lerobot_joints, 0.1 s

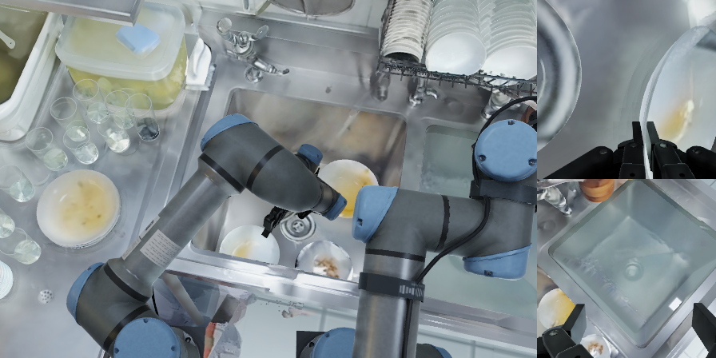R joints -97 -55 -111 -84 69 44, 282 -448 795, 27 -40 -87, -82 -57 0, 88. L joints 50 -14 79 -112 -93 86, 433 -20 33, -57 40 -72, -59 41 69, 6. Camera -113 -48 1632, 42 2 -91, 4 -100 0
{"right_j1.pos": -97.1, "right_j2.pos": -54.9, "right_j3.pos": -110.7, "right_j4.pos": -84.4, "right_j5.pos": 68.9, "right_j6.pos": 43.6, "right_grip.pos": 100, "left_j1.pos": 50.4, "left_j2.pos": -13.9, "left_j3.pos": 79.3, "left_j4.pos": -111.7, "left_j5.pos": -93.3, "left_j6.pos": 85.8, "left_grip.pos": 7}

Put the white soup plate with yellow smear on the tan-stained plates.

{"right_j1.pos": -97.1, "right_j2.pos": -54.9, "right_j3.pos": -110.7, "right_j4.pos": -84.4, "right_j5.pos": 68.9, "right_j6.pos": 43.6, "right_grip.pos": 100, "left_j1.pos": 50.5, "left_j2.pos": -14.6, "left_j3.pos": 80.0, "left_j4.pos": -111.6, "left_j5.pos": -93.4, "left_j6.pos": 85.8, "left_grip.pos": 0}
